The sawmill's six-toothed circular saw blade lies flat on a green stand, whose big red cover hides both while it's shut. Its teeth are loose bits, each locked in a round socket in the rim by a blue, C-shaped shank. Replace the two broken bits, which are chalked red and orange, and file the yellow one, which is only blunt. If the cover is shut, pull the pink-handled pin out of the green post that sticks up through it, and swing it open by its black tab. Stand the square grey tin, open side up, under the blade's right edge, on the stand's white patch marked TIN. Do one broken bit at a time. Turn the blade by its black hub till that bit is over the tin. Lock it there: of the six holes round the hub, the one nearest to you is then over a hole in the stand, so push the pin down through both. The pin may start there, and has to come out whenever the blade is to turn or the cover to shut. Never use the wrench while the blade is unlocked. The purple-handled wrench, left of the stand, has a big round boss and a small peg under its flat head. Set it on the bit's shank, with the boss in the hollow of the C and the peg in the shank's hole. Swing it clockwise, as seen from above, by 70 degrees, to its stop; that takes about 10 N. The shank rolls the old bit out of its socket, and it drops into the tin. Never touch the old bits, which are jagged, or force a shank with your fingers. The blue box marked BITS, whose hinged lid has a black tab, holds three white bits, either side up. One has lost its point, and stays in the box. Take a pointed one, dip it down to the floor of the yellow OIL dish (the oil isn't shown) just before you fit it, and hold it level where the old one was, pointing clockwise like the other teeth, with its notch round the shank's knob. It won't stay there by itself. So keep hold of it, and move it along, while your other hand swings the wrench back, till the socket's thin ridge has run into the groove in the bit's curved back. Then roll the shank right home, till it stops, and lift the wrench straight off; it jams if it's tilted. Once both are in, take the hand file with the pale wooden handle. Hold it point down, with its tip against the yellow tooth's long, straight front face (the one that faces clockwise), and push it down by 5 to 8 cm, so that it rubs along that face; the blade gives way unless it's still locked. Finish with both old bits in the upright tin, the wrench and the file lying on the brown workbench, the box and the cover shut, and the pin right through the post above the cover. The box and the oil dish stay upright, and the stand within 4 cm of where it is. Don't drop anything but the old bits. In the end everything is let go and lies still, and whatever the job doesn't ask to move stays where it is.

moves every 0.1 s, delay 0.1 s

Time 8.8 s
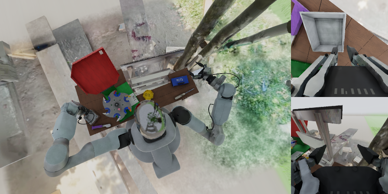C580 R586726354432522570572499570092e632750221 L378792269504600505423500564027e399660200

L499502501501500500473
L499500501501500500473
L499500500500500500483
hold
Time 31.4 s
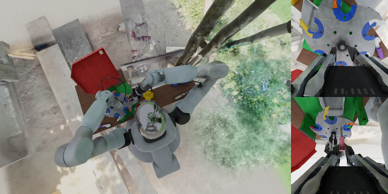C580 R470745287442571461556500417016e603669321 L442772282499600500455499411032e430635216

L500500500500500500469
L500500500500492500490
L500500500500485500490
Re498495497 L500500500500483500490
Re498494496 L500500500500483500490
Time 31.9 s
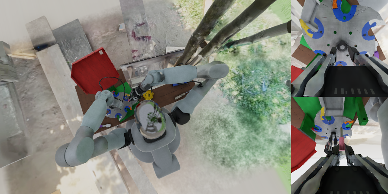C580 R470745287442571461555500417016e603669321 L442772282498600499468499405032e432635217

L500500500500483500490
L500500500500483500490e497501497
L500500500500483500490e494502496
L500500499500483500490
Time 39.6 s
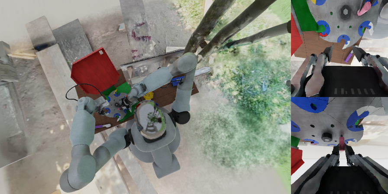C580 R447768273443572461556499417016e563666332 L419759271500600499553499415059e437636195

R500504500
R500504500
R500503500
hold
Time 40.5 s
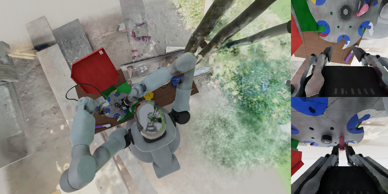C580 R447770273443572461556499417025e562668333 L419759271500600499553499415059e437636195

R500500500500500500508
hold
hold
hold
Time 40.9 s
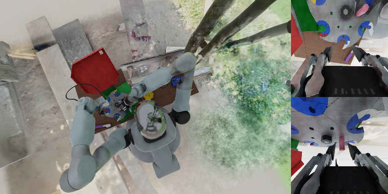C580 R447770273443572461556499417039e563667333 L419759271500600499553499415059e437636195

hold
R504486503
R509472506
R513470511500502500500
R518477513500504498500
R523492516499506496505
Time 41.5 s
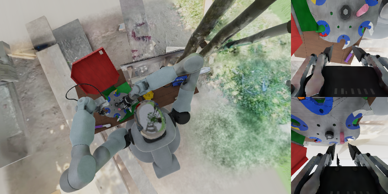C580 R451761276443573462554498416039e572664330 L419759271500600499553499415059e437636195

R525504520498508495505
R529511521497510493500
R519507513498506495500
R518507513499506496505
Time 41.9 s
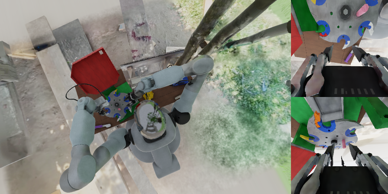C580 R461763284445576467544492410044e584664327 L419759271500600499553499415059e437636195

R524509517498509495505
R528511520498511494500
R519507513499507496500
R518508512498507496500
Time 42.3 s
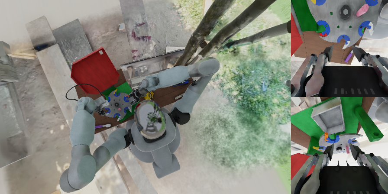C580 R470766291446580472532488406048e592666325 L419759271500600499553499415059e437636195

R524511516497510494500e516496488
R528513519497511494500e518495486
R517508512499506496500
R517510511498507496508
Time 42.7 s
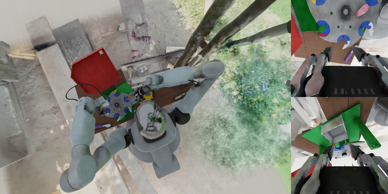C580 R479771297449582476519483403048e599665321 L419759271500600499553499415059e437636195

R523514515498510495508
R528516516497511494506e514497488
R528516515496511494506e511493486
R528516516497512494505
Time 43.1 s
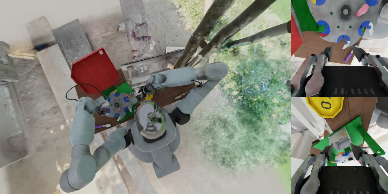C580 R489777304452586480504479402056e604666318 L419759271500600499553499415059e437636195

R528516515497512495500
R529515512497511495505
R530514512497512495500e510493484
R529513512497512495500e506488483
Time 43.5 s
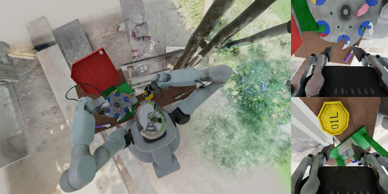C580 R501783310456588484486476404062e610667314 L419759271500600499553499415059e437636195

R531513513498512495505
R531512513498513495505
R529510510498512496500e507492483
R529507511498512496506e503486480
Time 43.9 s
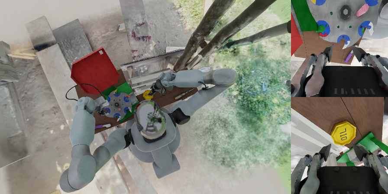C580 R513789316460591489467475409067e614665307 L419759271500600499553499415059e437636195

R533506513498513495505
R530505513499512496500
R529502513499512497505e499484478
R531500515499513496505e492477476
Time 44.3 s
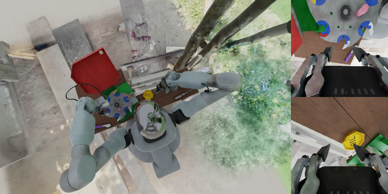C580 R526791321464593494450475417072e617661300 L419759271500600499553499415059e437636195

R533499516500513495500
R531497516501512496506
R532496515501512496505e490480477
R532495515501513496500e484477478
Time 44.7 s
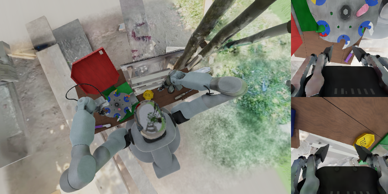C580 R539791327469595500435479427078e615654291 L419759271500600499553499415059e437636195

R534494515501513496505
R533493514501513496500
R532492513501512496500e485483481
R533492512502512496500e481482482
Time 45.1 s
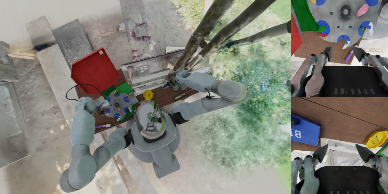C580 R552789332476597506422484440083e611647282 L419759271500600499553499415059e437636195

R534492511502513496500
R533493510501513496500
R535494508500512496500
R536496506500512496500e481488492
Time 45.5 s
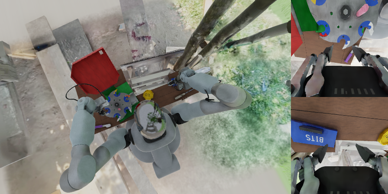C580 R566786336483598511411490455084e605642275 L419759271500600499553499415059e437636195

R533497505500512496500e478487496
R521498502499507497500
R516498501499506498500
R517498501499507498500
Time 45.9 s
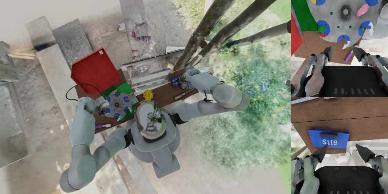C580 R577785338490599513406495467084e599638273 L419759271500600499553499415059e437636195

R518498501500506498500e485493502
R514499501500504499500e484493503
R511499500499504499500
R508499500499503499500
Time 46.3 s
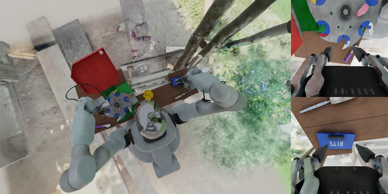C580 R584784338493599513403497474084e595636273 L419759271500600499553499415059e437636195

R507499500500502499500
R506500500500502499500
R505499501500502500500e487496505
R505499501500502500500e485495506
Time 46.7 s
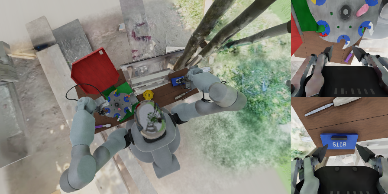C580 R586784338495599513403498477084e593635274 L419759271500600499553499415059e437636195

R506500500499503499500
R503500500
hold
hold
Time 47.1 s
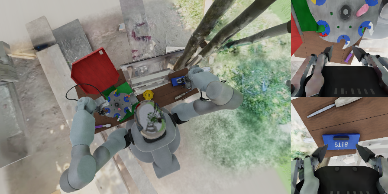C580 R588784338496599512402498480084e590634276 L419759271500600499553499415059e437636195

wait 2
R500510499500499500495
R500521497500498500495
R500524495499498500495
R499521497499499500495
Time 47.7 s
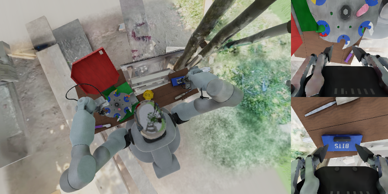C580 R589790338496599512403499478080e592636280 L419759271500600499553499415059e437636195

R499518500500500500495
R497516501500500501495
R497509500500500501495
R499503501500500500495
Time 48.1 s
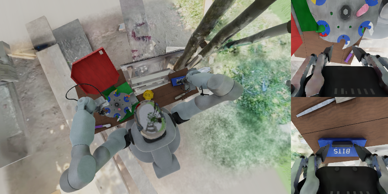C580 R588795338496599512402498478074e595639286 L419759271500600499553499415059e437636195

R499500501500499500495
R498500501500499500495
R498500501500500500495
R498500501500500500495
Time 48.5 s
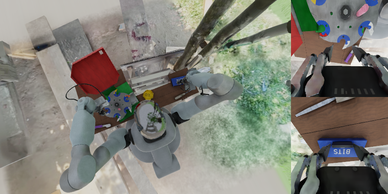C580 R588796338496599512403499477068e595639287 L419759271500600499553499415059e437636195

R499500500500500500495
R499500501500500500495
R499500501500500500495
R499500501500500500495
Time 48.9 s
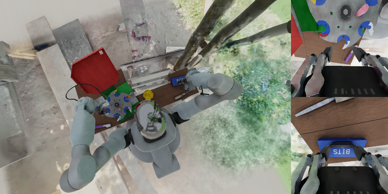C580 R588796338496599512403499477062e595639287 L419759271500600499553499415059e437636195

R499500500500500500495
R500500500500500500495
R500500500501500500495
R500500500501500500495
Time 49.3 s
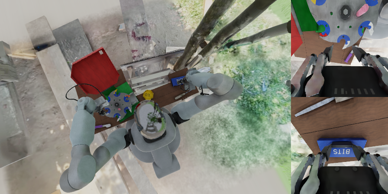C580 R588796338496599512403499478060e594639287 L419759271500600499553499415059e437636195

R499492502498500500509
R499484505496500499500
R498479512497500499500
R497480514497499499500
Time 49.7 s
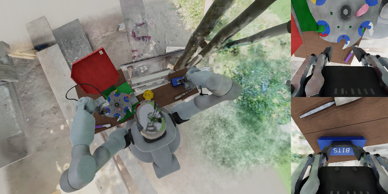C580 R588792338497600507402498478060e592638286 L419759271500600499553499415059e437636195

R497482516497499499500
R496484517497500500500
R496486519497500500500e473496513
R496487520497500499500e467496518
